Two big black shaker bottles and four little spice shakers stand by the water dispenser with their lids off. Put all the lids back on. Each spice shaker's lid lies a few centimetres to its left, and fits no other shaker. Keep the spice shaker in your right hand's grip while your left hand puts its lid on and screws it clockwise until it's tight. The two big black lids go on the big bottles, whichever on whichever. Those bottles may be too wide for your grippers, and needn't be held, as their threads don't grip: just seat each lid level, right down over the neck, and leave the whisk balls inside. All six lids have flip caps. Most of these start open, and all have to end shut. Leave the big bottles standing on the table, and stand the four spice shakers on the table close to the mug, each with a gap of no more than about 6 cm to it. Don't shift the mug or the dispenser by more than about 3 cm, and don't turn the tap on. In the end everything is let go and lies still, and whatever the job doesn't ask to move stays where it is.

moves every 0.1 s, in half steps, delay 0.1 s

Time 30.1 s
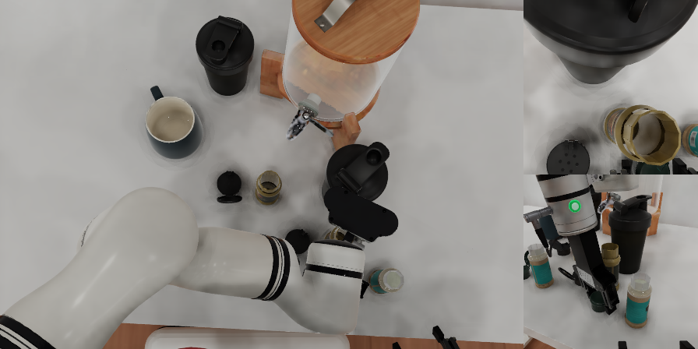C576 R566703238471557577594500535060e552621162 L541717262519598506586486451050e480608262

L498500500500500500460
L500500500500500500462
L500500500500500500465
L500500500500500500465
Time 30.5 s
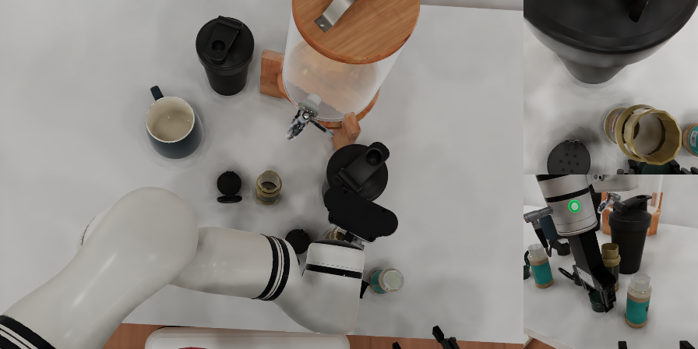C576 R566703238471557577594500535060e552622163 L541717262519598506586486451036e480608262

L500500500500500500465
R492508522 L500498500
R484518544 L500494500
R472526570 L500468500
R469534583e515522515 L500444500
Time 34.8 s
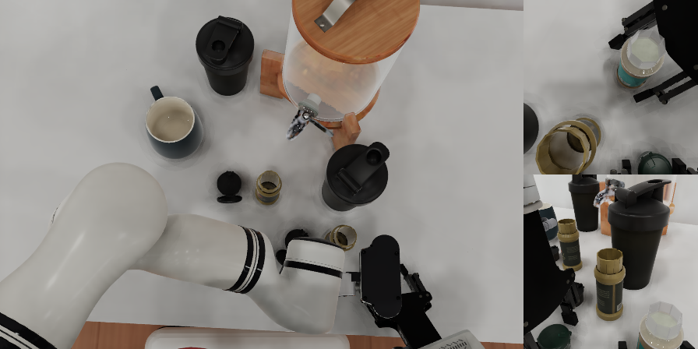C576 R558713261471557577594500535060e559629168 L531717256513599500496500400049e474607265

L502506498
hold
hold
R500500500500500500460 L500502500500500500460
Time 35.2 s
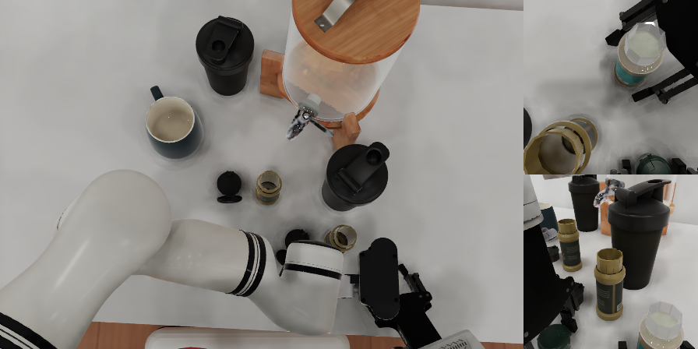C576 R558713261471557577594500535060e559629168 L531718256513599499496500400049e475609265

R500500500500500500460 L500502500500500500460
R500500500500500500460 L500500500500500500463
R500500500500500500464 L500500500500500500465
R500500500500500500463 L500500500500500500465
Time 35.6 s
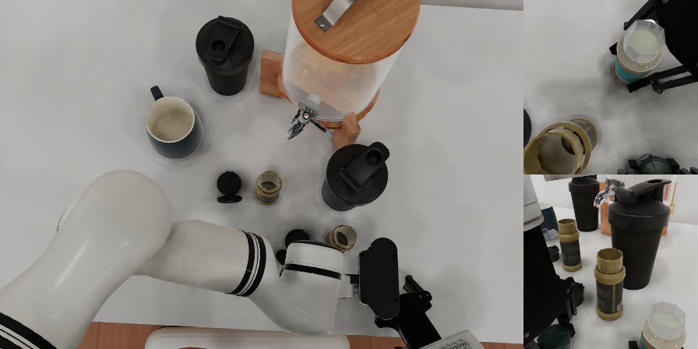C576 R558713261471557577594500535038e559629168 L531718256513599499496500400035e475609265

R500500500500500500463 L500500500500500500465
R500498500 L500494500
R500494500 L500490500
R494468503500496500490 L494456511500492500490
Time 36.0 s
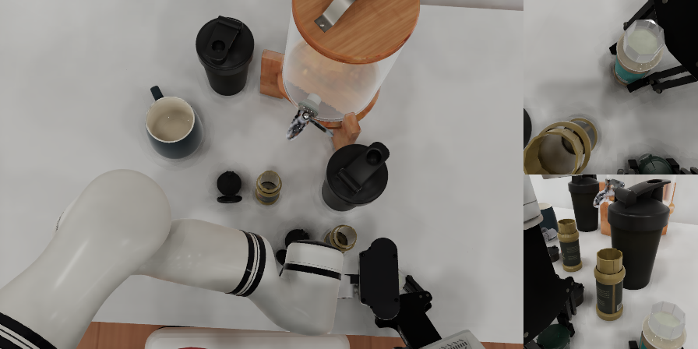C576 R558713262471557577594500535038e561627166 L531717256514599499496500400035e473606266

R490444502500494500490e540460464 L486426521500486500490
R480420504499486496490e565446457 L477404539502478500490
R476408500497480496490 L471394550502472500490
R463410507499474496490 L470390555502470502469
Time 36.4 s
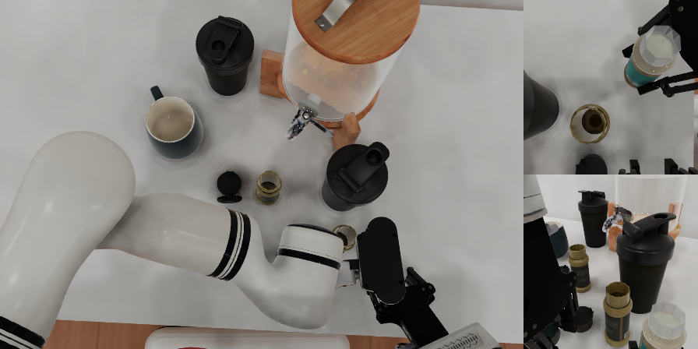C576 R553696264464556575591501542038e570621162 L527699261514599501511499401013e468597271

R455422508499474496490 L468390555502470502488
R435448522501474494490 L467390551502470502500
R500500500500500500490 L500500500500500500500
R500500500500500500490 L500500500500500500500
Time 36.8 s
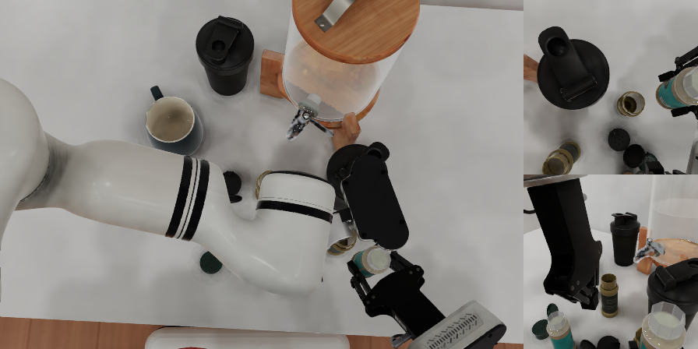C576 R544686266455556570584500554038e581616161 L524685269514599505525501403000e462586274

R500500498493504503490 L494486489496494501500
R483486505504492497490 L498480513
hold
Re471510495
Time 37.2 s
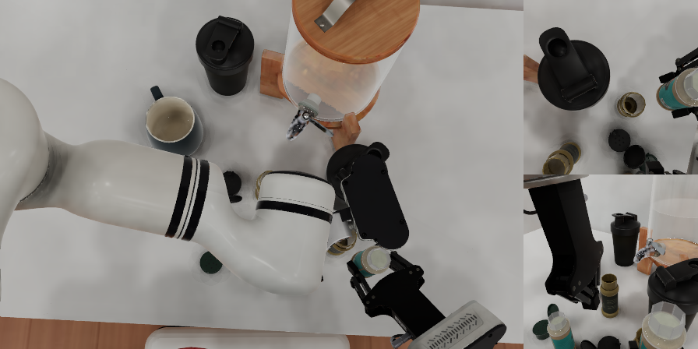C576 R544686266455557569585503553038e583615161 L523683268513599503527500404000e462586274

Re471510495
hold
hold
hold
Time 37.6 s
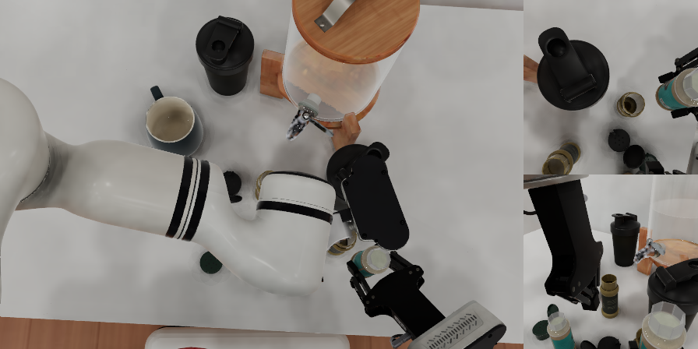C576 R545686266456557569585503552038e581616161 L523683268513599503527499404000e462586274

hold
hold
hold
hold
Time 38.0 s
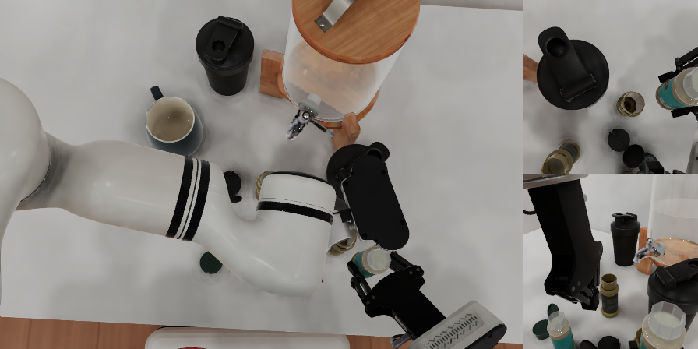C576 R545686266455557569585503553038e580616161 L523683268513599503527499404000e462586274

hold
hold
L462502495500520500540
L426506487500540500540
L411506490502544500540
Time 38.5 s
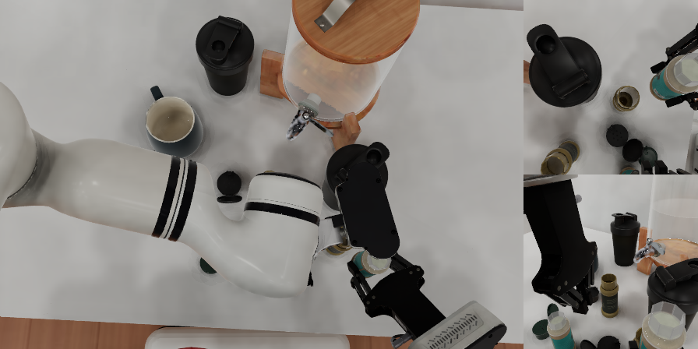C576 R545686266455557569585503553038e580616161 L516684266513599501512499401028e456585275

L413504492502544500522
L449502497502524500509
L484500503
hold
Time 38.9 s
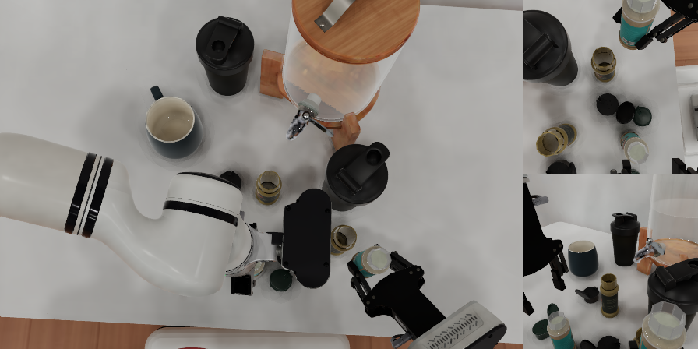C576 R545686266455557569585503553038e580616161 L505685265513599500493501400049e446585276

hold
hold
L507502497500478500500
L511506494498456502500
L518512488499436504500
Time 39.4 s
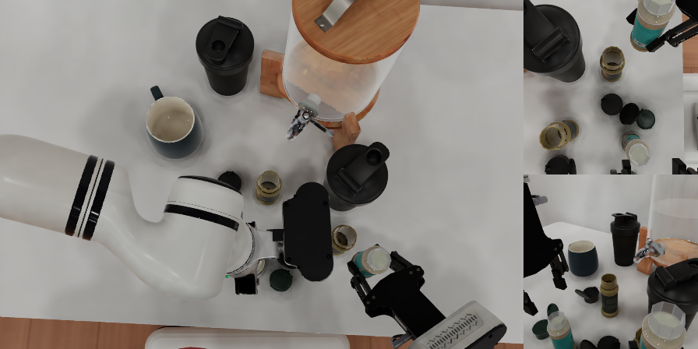C576 R545686266455557569585503553038e580616161 L506685264512599501511500401049e448585276

L522516488499420504500
L524516485499418504500
L524516485499418504500
L526516485497418505500
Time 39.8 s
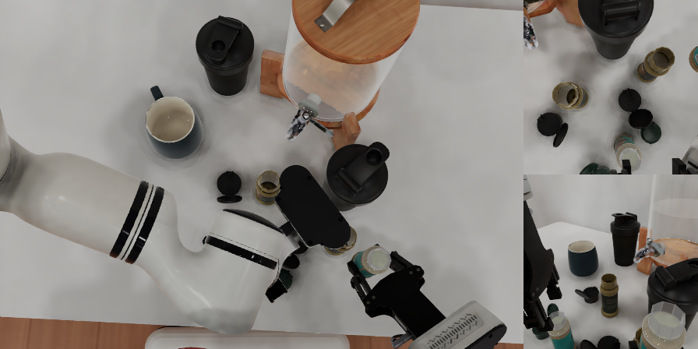C576 R545686266455557569585503553038e580616161 L510688262507600506569500428049e457589275

L525516483495418505500
L523516481494414503500
L523516479494416503500
L521516482494416503500
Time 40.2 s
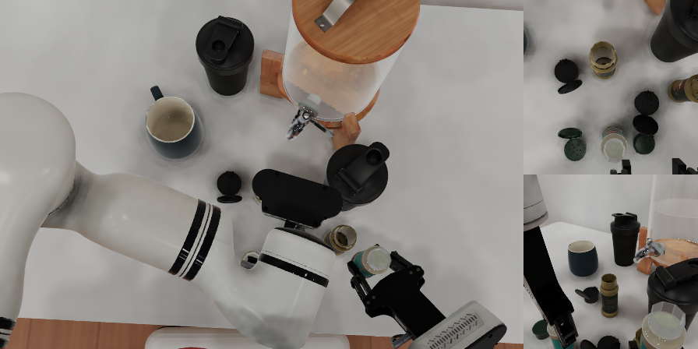C576 R545686266455557569585503553038e580616161 L515691260501600505599500485049e466593272

L523516481494414501500
L514510487496452501500
L503504493498492500500
hold
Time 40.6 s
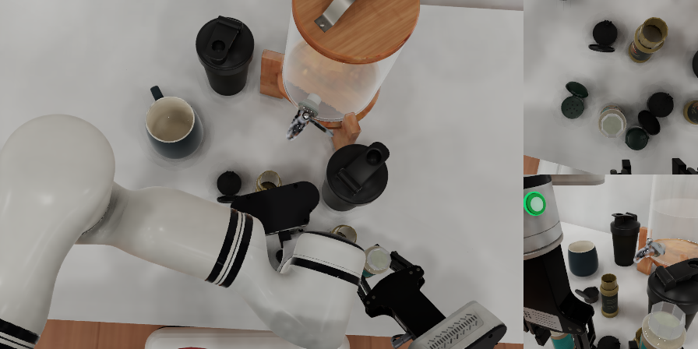C576 R545686266456557569585503553038e580616161 L518693258499600503597500522049e470597270

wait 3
L498526502502500502500
L497554505506500501500
L500570502
L504574499502500500500
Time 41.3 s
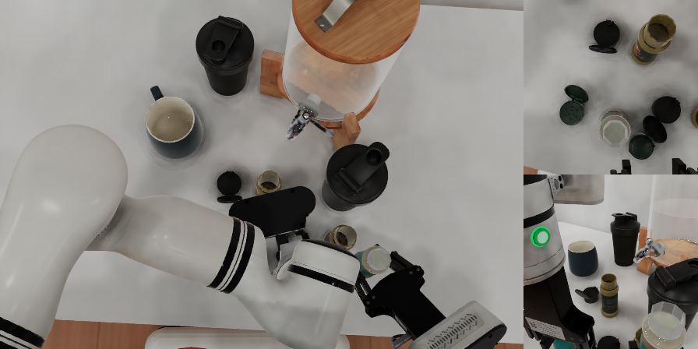C576 R545686266456557569585503553038e580616161 L517702259498600506598500522049e471601269

L504568499e515530483
L504562497e513528483
L504546499
L502538500
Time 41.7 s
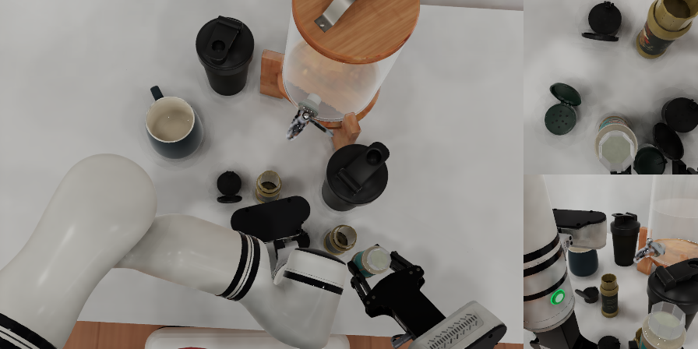C576 R545686266456557569585503553038e580616161 L517714259498600506598500522049e473607266

L502526500
L502516498
L502508498
hold
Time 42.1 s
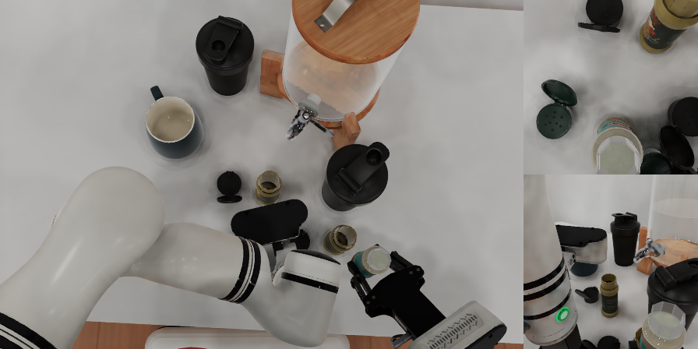C576 R545686266456557569585503553038e580616161 L517718259498600506597500522049e473609265

hold
hold
L502500502500500500460
L500500502500500500460
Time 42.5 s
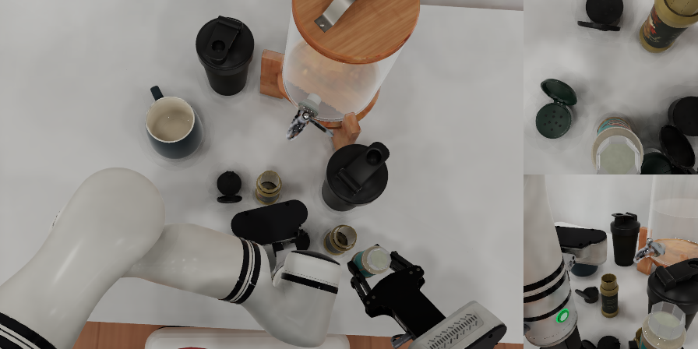C576 R545686266456557569585503553038e580616161 L517718259498600506598500522038e473609265

L500500500500500500463
L500500500500500500463
L500500500500500500463
L502496498
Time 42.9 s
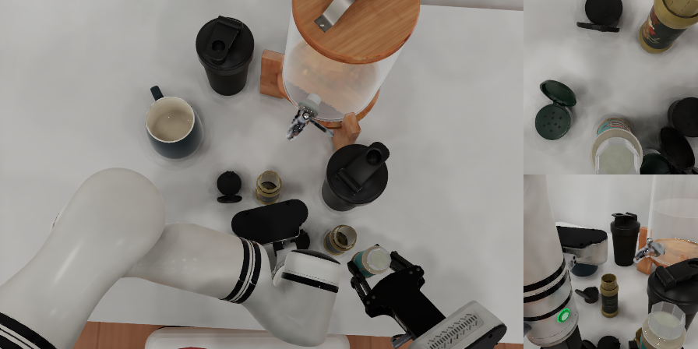C576 R545686266456557569585503553038e580616161 L517718259498600506598500522038e474609265

L503494495
L508494488
L510494486
L506496489
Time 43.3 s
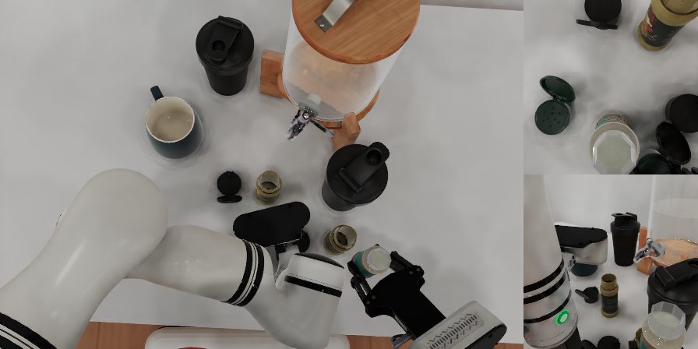C576 R545686266456557569585503553038e580616161 L519717258499600506597500523038e474609265

L501498496
hold
hold
L500472500
L500446500
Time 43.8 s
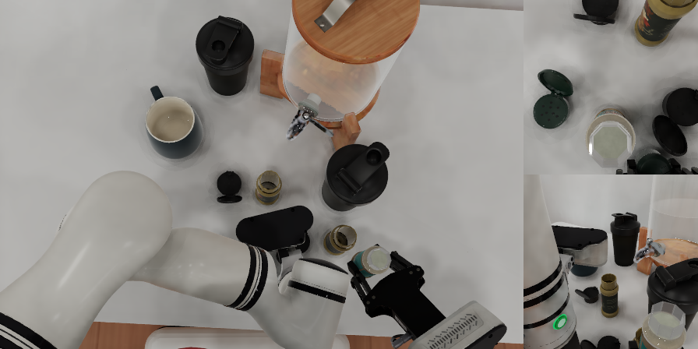C576 R545686266456557569585503553038e580616161 L519715256498600506597500522038e475607265

L500418508502506500490
L496402513502510502490
L495400527502532502490
L493404538502554500490
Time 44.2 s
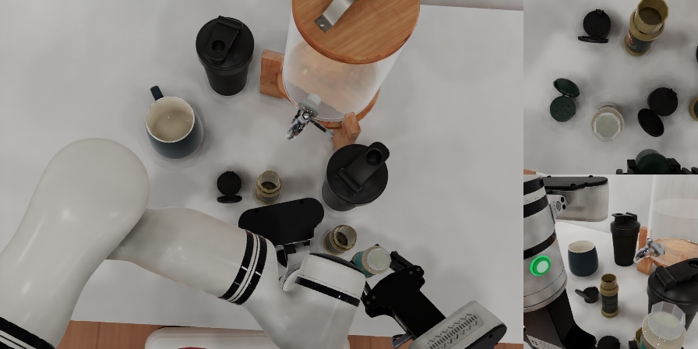C576 R545686266456557569585503553038e580616161 L519697257499600505600500509038e472597269

L493408548502570500490e468420522
L492410554502582500490e463424519
R474500511500482500490 L495410558502586498490
R447498520502464498490 L490410557502586500490
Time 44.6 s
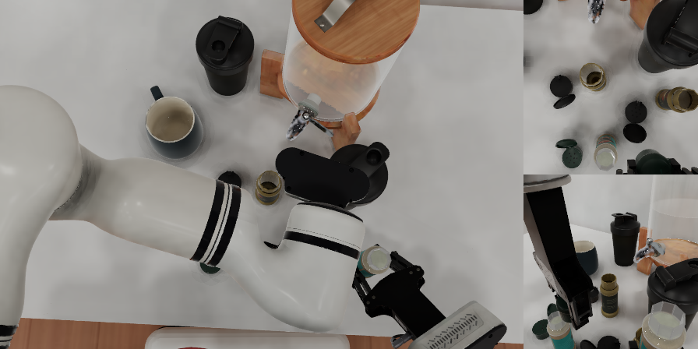C576 R543686267453557567583504555038e584619165 L518679266503600505586500449038e466583273

R417494534505442495490 L490412557502584500490
R400494539505428495490 L492412556502584500490
R390490545507422495490 L494448534500544500490
R390490545507422497490 L496484513
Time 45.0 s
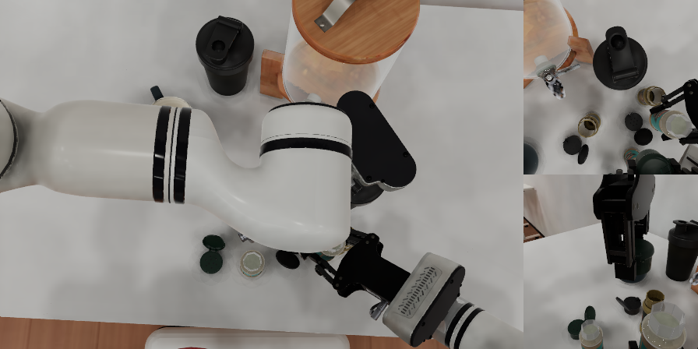C576 R524686273429558541551501586038e596629186 L517663276506600503548500412038e460576274

R432488529506454499490e516530629
R474488513502486500490e496512542
R495500497
hold
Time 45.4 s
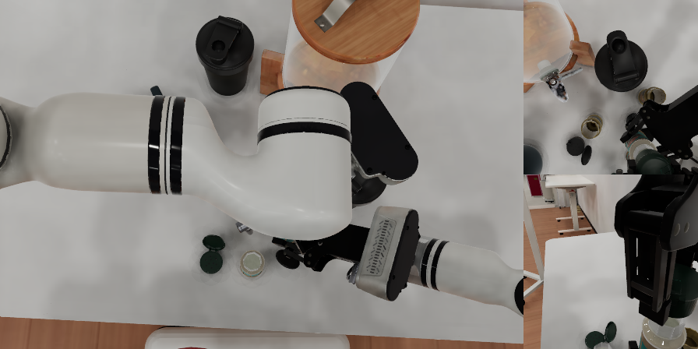C576 R516685277423558527533500594038e601634206 L517663276506600503548500412038e460576274

hold
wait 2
L502510502
L506520501
L508524499
